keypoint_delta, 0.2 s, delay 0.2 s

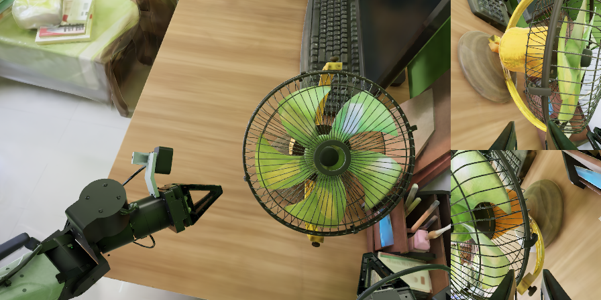R 224 508 69, 4 42 91, 41 82 -40, 20. L -24 513 191, 87 22 45, 40 -84 -36, 23. Camera 674, 0 88 47, 100 0 0

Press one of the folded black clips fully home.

done
